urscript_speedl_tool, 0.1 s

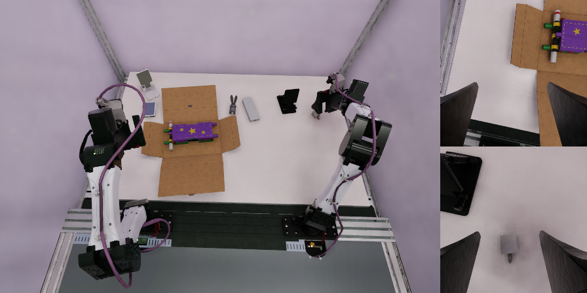R 466 850 714, -31 54 78, 93 0 37, 73. L -317 700 431, -15 63 76, 98 -1 19, 86. Camera 930, 0 87 49, 100 0 0

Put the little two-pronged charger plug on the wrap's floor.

speedl(in_tool([-0.028, 0.001, 0.010, 0.10, 0.02, -0.06]), a=5) # right
rq_move(108) # right
speedl(in_tool([0.000, 0.000, 0.000, 0.00, 0.00, 0.00]), a=5) # left
rq_move(0) # left
